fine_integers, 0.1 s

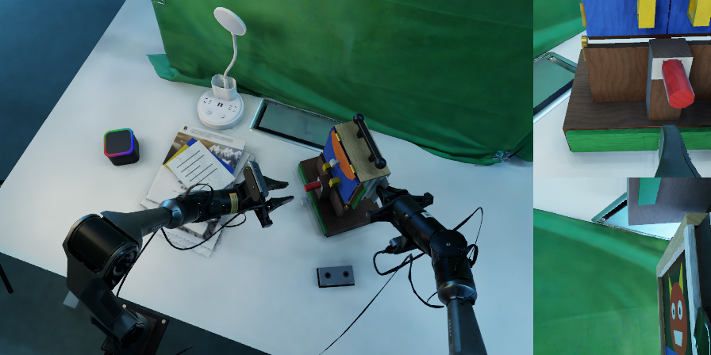R 450 -134 187, 62 54 -57, -62 78 7, 4. L 394 71 133, 59 -72 -36, -78 -62 -4, 30. Camera 31 -19 1020, 39 15 -91, 35 -94 0
44963,-13378,18667,-6883,21026,4522,397,39436,7139,13252,20240,-10159,14224,2998

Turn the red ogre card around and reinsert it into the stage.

44847,-13415,18662,-6882,21036,4552,0,39451,7161,13251,20245,-10152,14227,3020
